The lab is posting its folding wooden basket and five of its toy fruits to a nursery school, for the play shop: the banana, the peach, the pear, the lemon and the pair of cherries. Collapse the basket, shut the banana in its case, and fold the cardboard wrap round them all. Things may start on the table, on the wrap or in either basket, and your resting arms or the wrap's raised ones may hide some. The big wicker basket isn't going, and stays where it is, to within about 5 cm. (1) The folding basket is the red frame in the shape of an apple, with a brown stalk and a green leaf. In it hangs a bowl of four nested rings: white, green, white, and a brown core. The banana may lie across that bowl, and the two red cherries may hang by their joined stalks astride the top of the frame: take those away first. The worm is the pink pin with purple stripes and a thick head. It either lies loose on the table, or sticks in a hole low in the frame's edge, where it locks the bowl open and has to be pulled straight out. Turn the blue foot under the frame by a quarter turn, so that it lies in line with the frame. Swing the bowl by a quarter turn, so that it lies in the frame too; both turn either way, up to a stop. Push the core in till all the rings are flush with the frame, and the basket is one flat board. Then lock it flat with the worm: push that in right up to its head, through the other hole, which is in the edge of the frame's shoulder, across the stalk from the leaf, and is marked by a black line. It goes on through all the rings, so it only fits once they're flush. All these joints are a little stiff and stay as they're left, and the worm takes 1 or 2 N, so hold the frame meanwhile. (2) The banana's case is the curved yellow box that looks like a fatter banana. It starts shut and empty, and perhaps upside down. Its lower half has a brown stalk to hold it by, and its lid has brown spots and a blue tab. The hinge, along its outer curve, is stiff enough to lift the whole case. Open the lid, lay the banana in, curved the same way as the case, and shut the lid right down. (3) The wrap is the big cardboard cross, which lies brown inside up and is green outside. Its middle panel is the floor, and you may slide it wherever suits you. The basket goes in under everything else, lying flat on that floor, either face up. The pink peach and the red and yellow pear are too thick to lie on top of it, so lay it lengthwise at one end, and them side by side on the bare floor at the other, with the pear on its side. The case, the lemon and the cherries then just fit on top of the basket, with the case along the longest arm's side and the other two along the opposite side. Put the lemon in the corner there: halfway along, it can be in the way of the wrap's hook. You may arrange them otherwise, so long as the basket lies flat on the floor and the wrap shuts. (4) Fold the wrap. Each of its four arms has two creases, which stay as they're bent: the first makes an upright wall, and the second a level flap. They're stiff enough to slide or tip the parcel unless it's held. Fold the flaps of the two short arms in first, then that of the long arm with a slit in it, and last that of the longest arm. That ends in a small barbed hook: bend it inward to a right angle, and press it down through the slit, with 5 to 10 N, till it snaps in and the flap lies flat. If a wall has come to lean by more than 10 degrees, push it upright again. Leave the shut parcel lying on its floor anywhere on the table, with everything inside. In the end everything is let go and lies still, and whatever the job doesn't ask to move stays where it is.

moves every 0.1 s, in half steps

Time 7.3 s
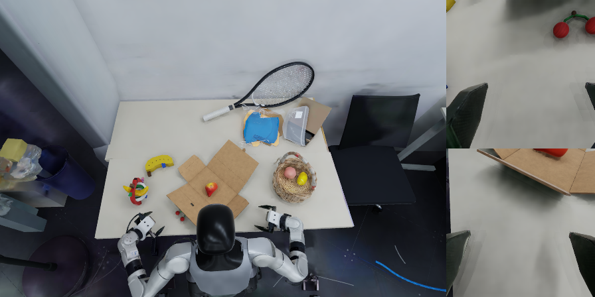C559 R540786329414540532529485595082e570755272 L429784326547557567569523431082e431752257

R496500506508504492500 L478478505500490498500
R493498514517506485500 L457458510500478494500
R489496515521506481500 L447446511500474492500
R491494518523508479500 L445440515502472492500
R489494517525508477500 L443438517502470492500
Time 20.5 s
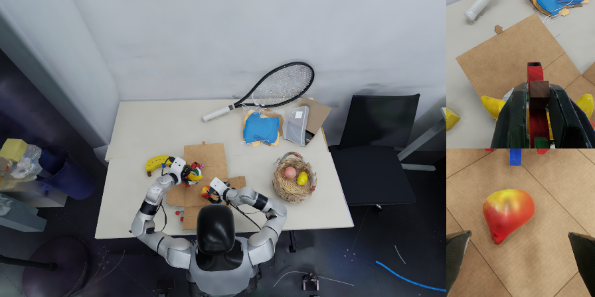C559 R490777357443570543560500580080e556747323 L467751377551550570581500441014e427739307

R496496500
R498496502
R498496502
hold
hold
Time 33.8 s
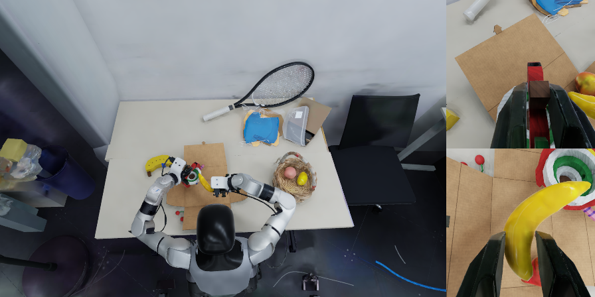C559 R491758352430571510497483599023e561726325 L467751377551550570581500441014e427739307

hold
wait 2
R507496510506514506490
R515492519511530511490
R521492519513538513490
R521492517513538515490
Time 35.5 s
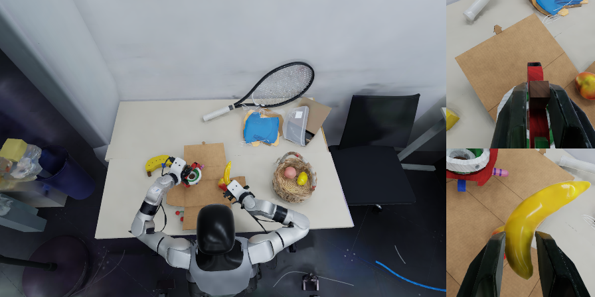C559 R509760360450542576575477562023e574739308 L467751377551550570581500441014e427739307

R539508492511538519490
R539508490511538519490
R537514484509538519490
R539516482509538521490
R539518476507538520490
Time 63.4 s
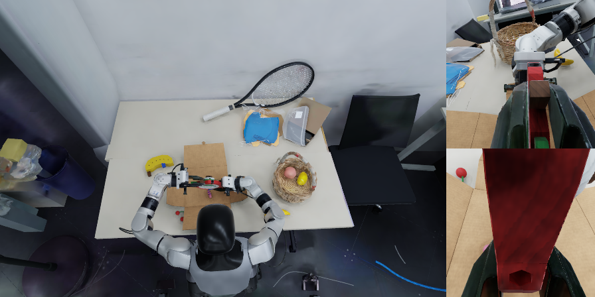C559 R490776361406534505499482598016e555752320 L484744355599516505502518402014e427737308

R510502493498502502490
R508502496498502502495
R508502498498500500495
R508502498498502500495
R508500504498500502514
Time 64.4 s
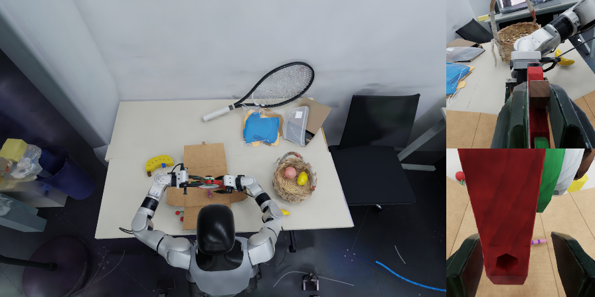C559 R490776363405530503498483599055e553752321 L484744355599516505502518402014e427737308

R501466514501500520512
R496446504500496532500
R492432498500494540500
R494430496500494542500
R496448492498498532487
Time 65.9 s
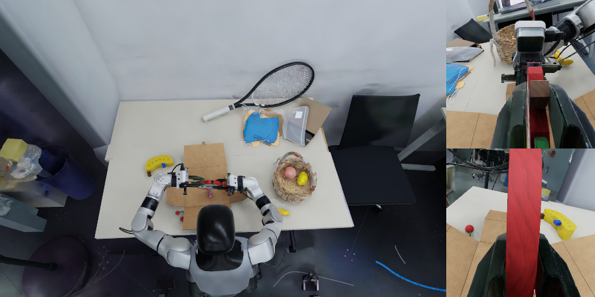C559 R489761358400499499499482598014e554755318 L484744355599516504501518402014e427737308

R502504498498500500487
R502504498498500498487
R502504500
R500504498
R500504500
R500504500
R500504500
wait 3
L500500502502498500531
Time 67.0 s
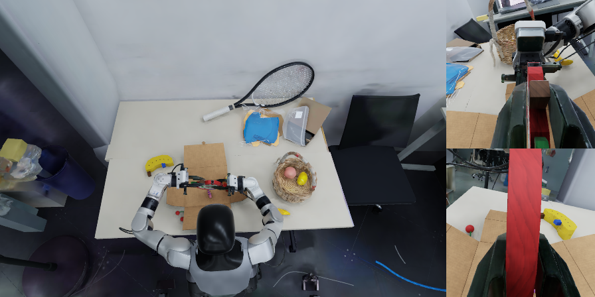C559 R489762358400500499499483599014e554755318 L484744355599516505502518402017e427737308

L500500502502498500531
L500502498500502502523
R502490502504502504490 L500504496498502502505
R502490502 L500504496
R500492502 L500504498
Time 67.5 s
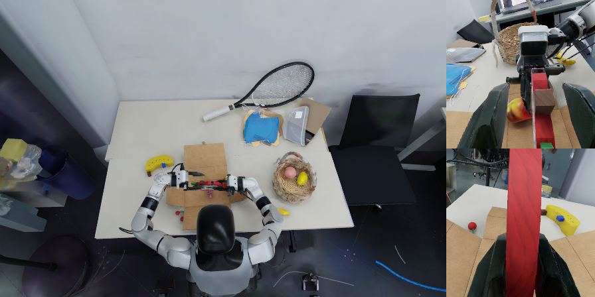C559 R489763358400501499499484599014e554756318 L484744355599516506503519402044e427736308

R500492502
R500494502
R500496500
L480494499
L460486498
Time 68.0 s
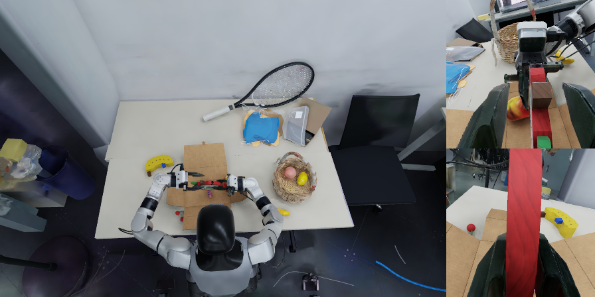C559 R489762358400500499499484599014e554756318 L482744355598517505502518402044e427736308

L444480499
L442478499
L462484500
L482490501
R502500508514504493490 L496496502
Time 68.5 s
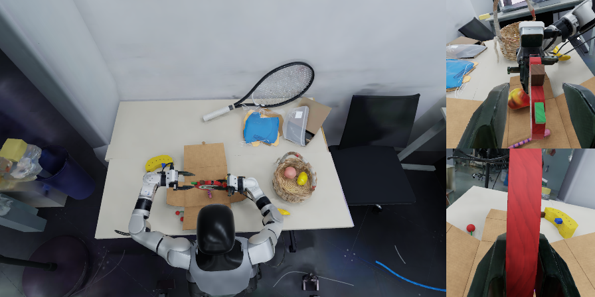C559 R489762358400500500500483599014e554755318 L474741355598517505502518402044e425734306

R503500514529510488490 L498496500
R503500518541512482490 L500496500
R499498518543512482490
R499500520541512482490
R501500520541512482490
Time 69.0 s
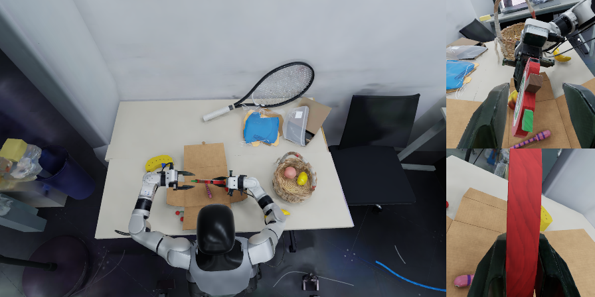C559 R490762363401509512507457590014e556754318 L474741355599516506503518402044e425734306

R501500520543512480490
R501498522543512480490
R501498522543512480490
R503498524541512482490
R502498526541512482490
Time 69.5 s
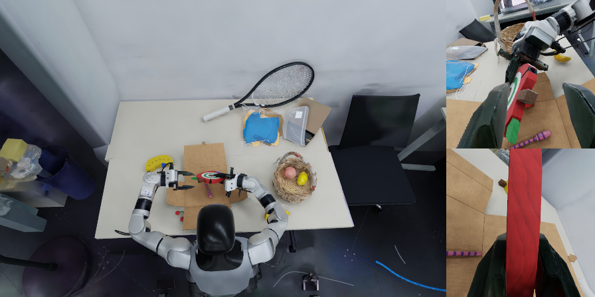C559 R491761368405516526508431572014e558751318 L474741355599516506502518402044e425734306

R502498526543512482490
R502498526543512480490
R502498526543514480490
R502496528543514482490 L505514512498484500500
R504496530543514482490 L513528525494468500500
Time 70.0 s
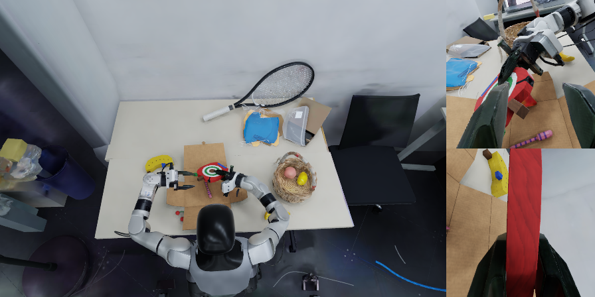C559 R492761374410517541504411546014e559750319 L474742356598516511509518402044e425735305

R506496530541514480490 L520540527492460500500
R506496530541516480490e496508498 L525544525492460500500
R506496530543516482490e494510498 L523548521490460499500
R508492535545518485490 L521548517488460499500
R510492535545518483490 L519550513488460501500
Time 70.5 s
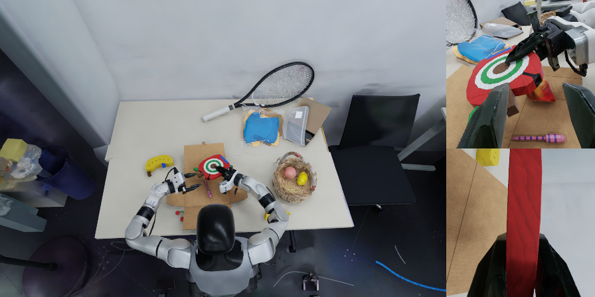C559 R493760380417514555495402517014e558751319 L478752362590517541540510409044e423736300

R506494530543516482490 L520550509486462501500
R504496526541516482490 L520550505486462503500
R505498524541514482490 L518550501486462503500
R505496524543516482490 L516550497486462503496
R505498524543516482490 L516552495484462503500
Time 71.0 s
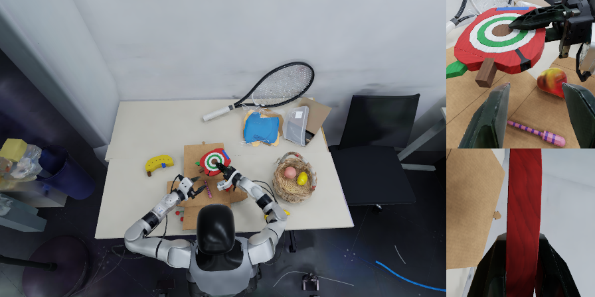C559 R494759385425505566483402488014e557752319 L481761363573523565566502425042e422738297

R507498524543516482490 L516550493484464505500
R507498524543516482490 L517548489484464505500
R507500518531512486490 L513548487482464505500
R503498510516506493490 L513548483482464505500
R502498504506502496490 L511548481482466507500
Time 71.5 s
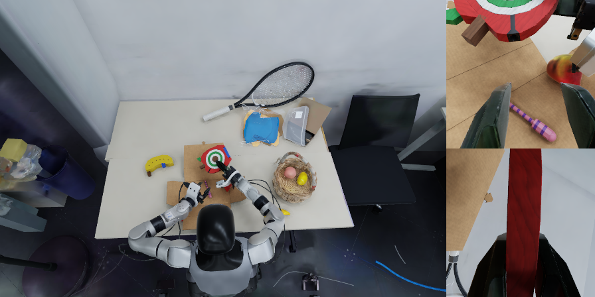C559 R495760388430497571474408470014e555754319 L484770362550533580585496448040e424743299

R500498502 L511546479482466507500
R500496502 L509544479481466509500
R500496502 L509542477481466509500
R500496502 L505538474483468509500
L505530476485472509500
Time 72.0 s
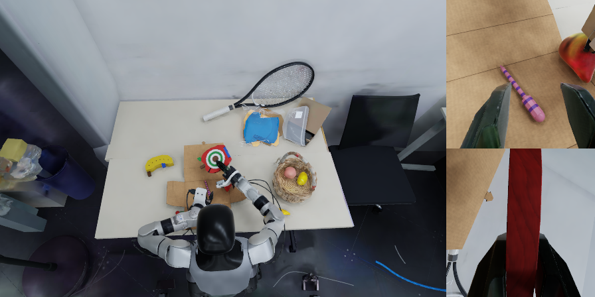C559 R495760389430497572473409470014e555754319 L485778358526545585596495474040e430752302

L505524480488478507500
L505516484494488506500
L505512486496490504500e518522499
L505514486494488506500
L507512484494486506500
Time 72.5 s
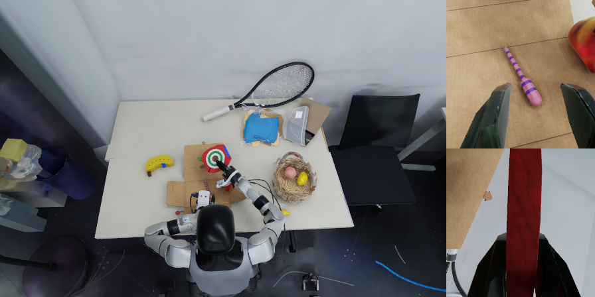C559 R495759389430496572473409469014e555754319 L486782356513552584599497487040e434757303

L503512488494484506500
L505512488494488504500
L505510490496496504500
L504506492
L506504492
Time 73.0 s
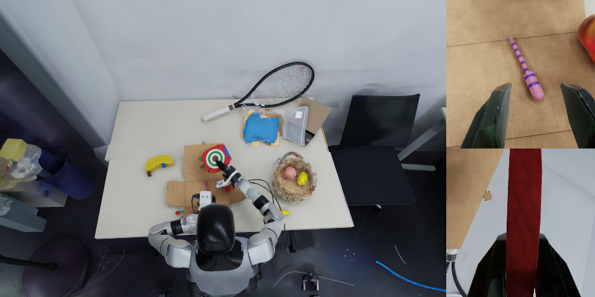C559 R495759389430496572473409469014e555754319 L485783355505555583600498495040e437760304

L506502494
L508502494
L506500496
L504498498
L504498498
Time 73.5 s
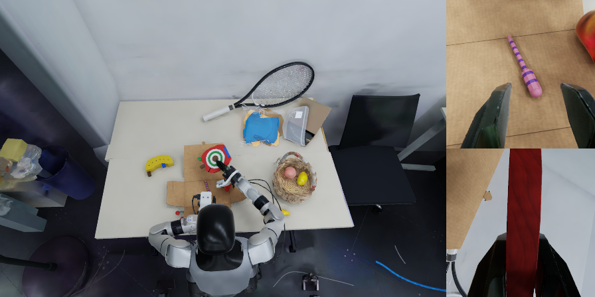C559 R495759389430496572473409469014e555754319 L486783354506555583600499493040e437760304

hold
hold
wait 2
R500492500 L499514510
R500486500 L501528520502498500500
R500478500 L498540530
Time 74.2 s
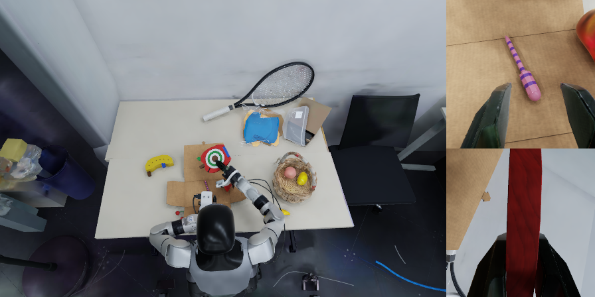C559 R494758388430497571472409469014e555753319 L487786356506554584600499493040e438761304

R502474502 L498544530500496502500
R504480502 L494538528
R504488500 L497532522
R504494500 L495518514500498500460
R504496502 L498508508500498500460
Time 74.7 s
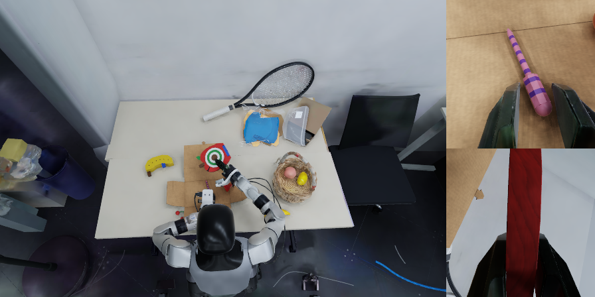C559 R494756388430497571472409468014e555752319 L486792361504554584600500495019e441762305

R506498502 L498502504500498500475
R506498502 L498502502500498500488
R504498502 L498502502500498500489
L498502502500500500489
hold
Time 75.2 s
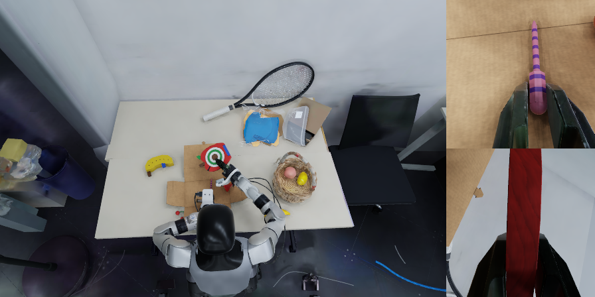C559 R495755389430496571473409469014e555752319 L487792361504554584600500495013e441762305

hold
hold
hold
L496472498500502502490
L494442498500506502490
L500446496500506498490
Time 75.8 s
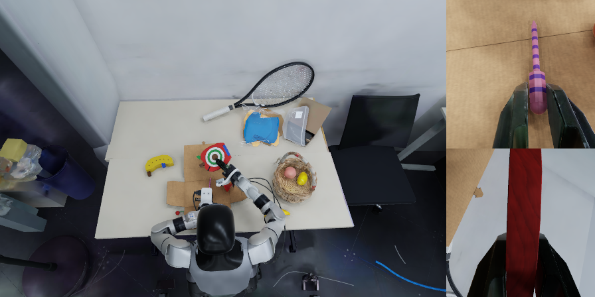C559 R495755389430496571473409469014e555752319 L485788361505554584600502493013e438760306

L496450492504518500490
L484452491508528502490
L488460493508524502490e463472484
L496464494514524497490e467478474
L492464496520526495490
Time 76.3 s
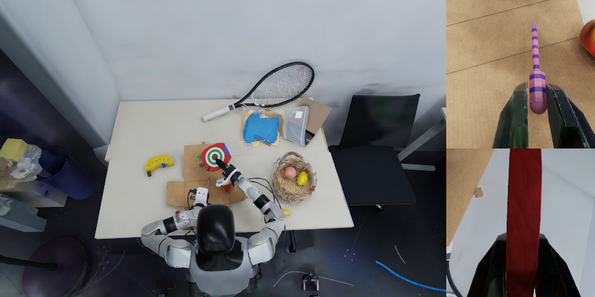C559 R495755389430496571473409469014e555752319 L481781359517551585597505478013e431753303

L486464501520518499490
L496464500522520495490
L496470500524520493490
L490472501524516495490
L496472504526514496490
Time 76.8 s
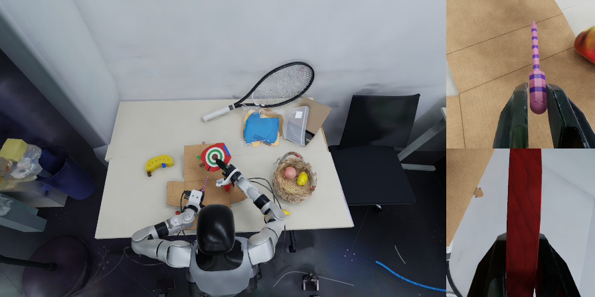C559 R495755389430496571473409469014e555752319 L478777358529538588594508466013e425748296

L492474504526512498490
L488476501526514498490
L490476501528514498490
L490476503532514496490
L494478504528512496490
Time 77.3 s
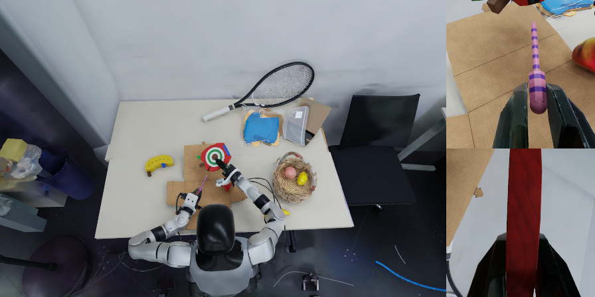C559 R495755389430496571473409469014e555752319 L476774358538521590590514459013e423747291

L496482502518508497490
L500486502508504498490
L500492500
L498494502
L498494502
L498494502
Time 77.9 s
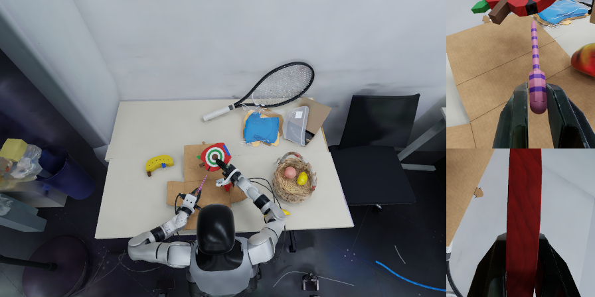C559 R495755389430496571473409469014e555752319 L475772359541516590589516457013e423747291

L500496502
hold
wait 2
L506492504492500498490
L510486507486502497490
L510490505486502497490
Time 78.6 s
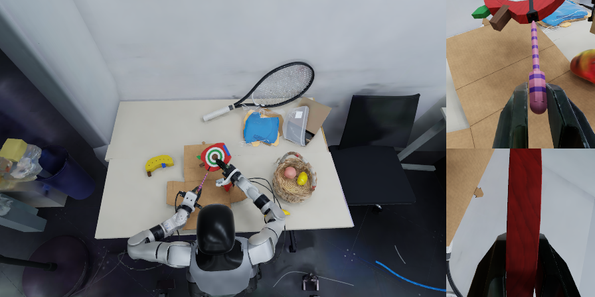C559 R495755389430496571473409469014e555752319 L476770360541518589589513456013e423746292

L504498500492500498490
hold
hold
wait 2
L502500504498502496490
L504500508497504490490
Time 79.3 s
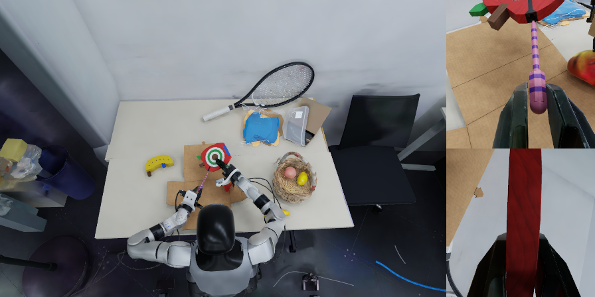C559 R495755389430496571473409469014e555752319 L477770360543520588589510455013e423745292

L503498512498502492490
L503494514
L505492514
L505494514
L501496510
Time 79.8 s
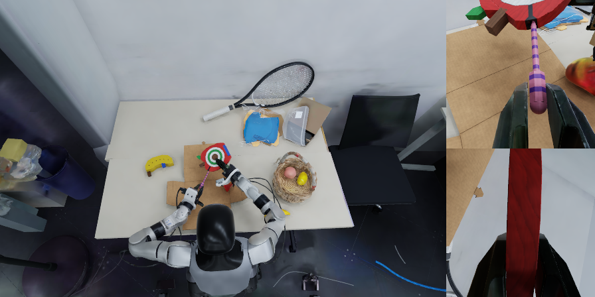C559 R495755389430496571473409469014e555752319 L478769362544519588589507454013e423746294

L500498506
L500498504
L500498504
L498498504
hold
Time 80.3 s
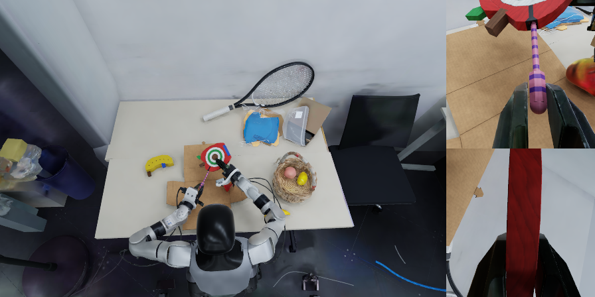C559 R495755389430496571473409469014e555752319 L478769363544520588589507454013e424746294

hold
hold
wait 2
L502496504500500498508
L504492508
L503490512
